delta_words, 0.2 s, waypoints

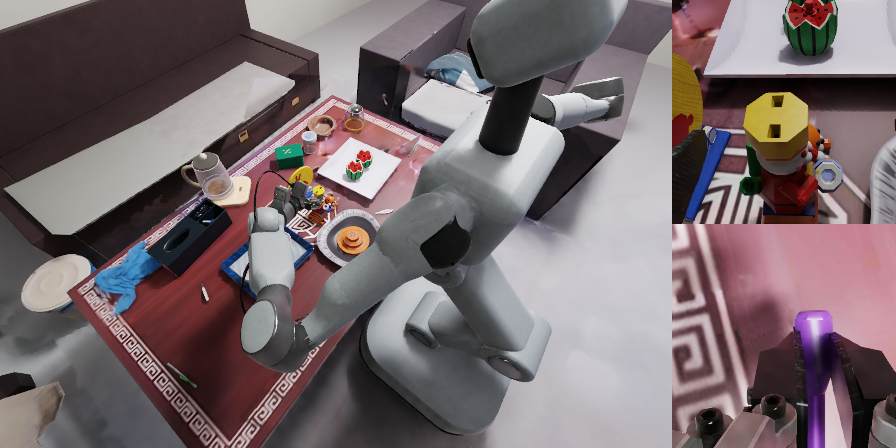R 399 955 885, -51 84 -18, -58 -18 79, 14. L -85 812 689, 37 50 78, 90 4 -44, 78. Camera 1035, 0 83 56, 100 0 0

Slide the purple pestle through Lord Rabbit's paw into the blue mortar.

R left 35 up 5 near 15 tipleft 1 close 14 L right 4 near 6 tipaway 2 ccw 1 tipright 1 open 4
